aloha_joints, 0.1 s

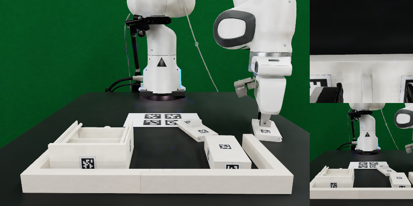R joints 18 28 10 -139 -24 166 19, 398 246 35, -1 0 -100, -96 27 1, 42. Camera 999 -6 214, -97 -2 -23, -2 100 0
[0.311, 0.491, 0.170, -2.427, -0.412, 2.895, 0.329, 0.52]

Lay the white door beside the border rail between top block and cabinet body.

[0.333, 0.520, 0.147, -2.405, -0.427, 2.910, 0.345, 0.41]
